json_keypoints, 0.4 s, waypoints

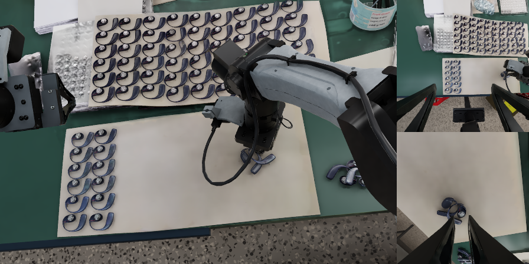R 281 -20 37, -12 9 -99, 90 -40 -14, 26. L 270 292 311, 47 -2 -88, -1 -100 2, 98. Camera 7 -22 732, 41 16 -90, -4 -98 -20
{"right": {"points": [295.1, -30.2, 155.6, 260.5, -10.5, 40.1, 301.8, -29.0, 33.6]}, "left": {"points": [214.4, 293.8, 416.9, 270.0, 232.5, 311.9, 270.8, 350.7, 309.8]}}

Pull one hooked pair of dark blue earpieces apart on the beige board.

{"right": {"points": [295.5, -31.6, 144.7, 261.2, -11.5, 29.3, 301.8, -29.1, 22.9]}, "left": {"points": [214.3, 293.8, 417.0, 269.9, 232.5, 311.9, 270.7, 350.6, 309.8]}}
